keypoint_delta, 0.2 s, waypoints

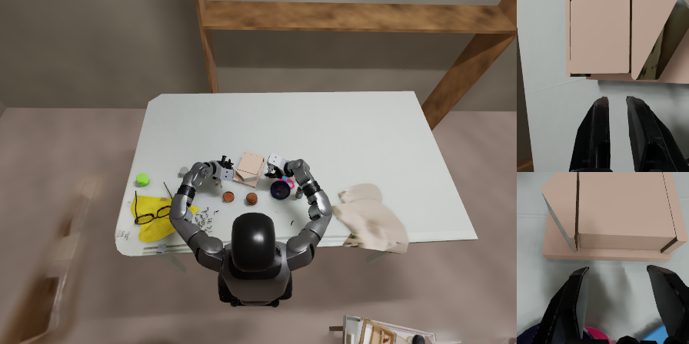R 63 980 593, -66 67 33, 33 -13 93, 44. L -94 976 607, 62 62 48, -23 73 -65, 13. Camera 1042, 2 86 51, 100 -2 0

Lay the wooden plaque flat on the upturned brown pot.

R500500500502500505499501496 L496505502505487511502492503
